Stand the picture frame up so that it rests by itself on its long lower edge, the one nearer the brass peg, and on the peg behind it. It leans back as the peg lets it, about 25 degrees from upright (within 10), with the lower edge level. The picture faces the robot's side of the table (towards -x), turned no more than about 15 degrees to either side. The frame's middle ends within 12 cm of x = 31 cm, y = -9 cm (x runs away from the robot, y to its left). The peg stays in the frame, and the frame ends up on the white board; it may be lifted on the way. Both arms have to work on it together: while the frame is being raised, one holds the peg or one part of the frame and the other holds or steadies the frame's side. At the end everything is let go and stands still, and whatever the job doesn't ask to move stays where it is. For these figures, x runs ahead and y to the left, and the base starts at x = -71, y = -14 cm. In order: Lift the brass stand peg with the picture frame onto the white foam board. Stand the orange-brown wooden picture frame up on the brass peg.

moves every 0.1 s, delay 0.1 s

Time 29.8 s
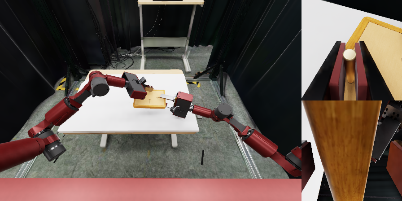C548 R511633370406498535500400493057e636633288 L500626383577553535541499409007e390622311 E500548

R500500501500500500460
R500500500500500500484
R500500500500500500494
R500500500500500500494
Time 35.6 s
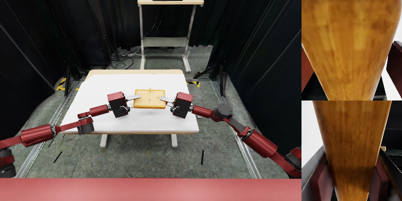C548 R512634370406498535500400493021e636634287 L484634370595496532501600508057e355625295 E500548

hold
hold
L500500500500500500460
L500500500500500500460
L500499500500500500468
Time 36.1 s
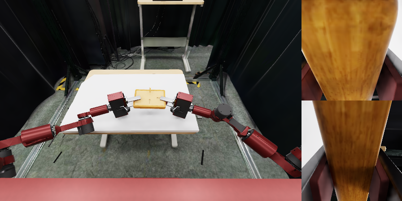C548 R512634370406498535500400493021e636634287 L484634370595496532501600508027e355625295 E500548

L500499500500500500478
L500500501500500500479
L500500500500500500479
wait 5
R500500501497500500500 L500500501497500500507
R500501501493500500500 L500501501494500500500
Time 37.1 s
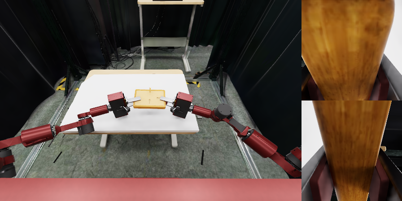C548 R511634370406498535499400494021e636633288 L484634370595497532501600506021e355625295 E500548

R500501502489500500500 L500501501489500500500
R500500503487500500500e504492507 L500501501485499500500e496494503
R500500503483500500500e504491509 L499501501482499500500e495489506
R499502503480500500500 L499502501479500501500
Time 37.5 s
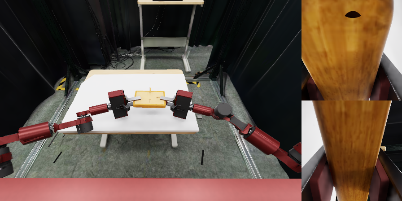C548 R511635371406505535500401515021e638629292 L484635370594503533501599487022e353621297 E500548

R500501505479500500507 L499502502478501501500
R500500505479500499500 L498501503478500500500e498487509
R500501504478500499500e495495508 L499501502478500500500
R500501505479500500500e489505502 L500501502479500501500
